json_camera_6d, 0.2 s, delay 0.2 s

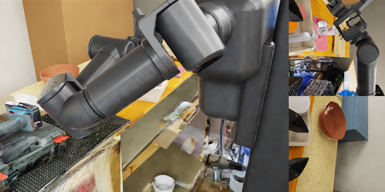R -131 -217 1369, -84 36 41, 28 -36 89, 53. L 51 -154 1111, 39 -8 92, 90 21 -37, 105. Camera 804, 0 -89 -45
{"right": {"position": [-0.131, -0.217, 1.369], "rotation": [-0.467, -0.861, -0.202, 0.279, -0.360, 0.890], "gripper": 0.053}, "left": {"position": [0.051, -0.154, 1.111], "rotation": [0.167, -0.974, -0.154, 0.905, 0.213, -0.369], "gripper": 0.105}}

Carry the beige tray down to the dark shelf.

{"right": {"position": [-0.131, -0.217, 1.370], "rotation": [-0.467, -0.861, -0.202, 0.279, -0.360, 0.890], "gripper": 0.053}, "left": {"position": [0.059, -0.125, 1.121], "rotation": [0.218, -0.971, -0.099, 0.896, 0.240, -0.374], "gripper": 0.105}}
